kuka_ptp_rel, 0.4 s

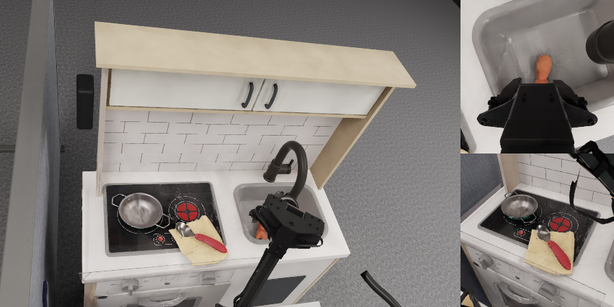R joints -36 21 27 17 22 -33, 299 -195 12, 34 -12 -93, -30 -95 2, 46. Camera -206 243 885, 61 -32 -73, -19 -95 26

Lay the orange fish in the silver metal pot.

PTP_REL {A1 -0.69, A2 2.47, A3 -0.83, A4 2.50, A5 -1.32, A6 -1.02}
GRIP(47.8)
